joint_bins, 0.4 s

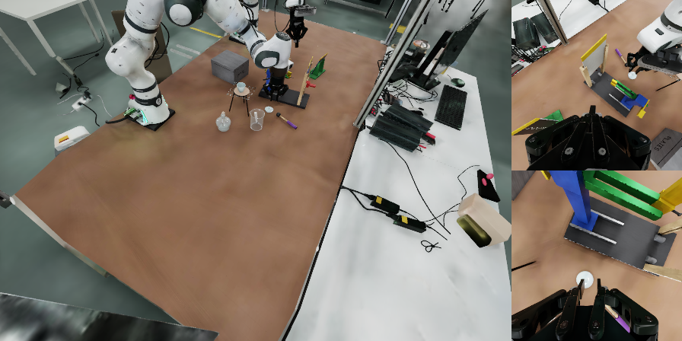R joints 15 35 23 -107 -14 141 -75, 504 -122 72, -3 9 -99, 86 51 2, 30. L joints 12 3 -50 -132 1 159 5, 494 149 254, 32 -29 -90, -68 -74 -1, 0. Camera 860 -1147 876, -22 54 -81, 89 46 7

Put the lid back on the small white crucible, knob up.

135 129 122 126 123 128 129 85 128 128 128 128 128 128 128 1
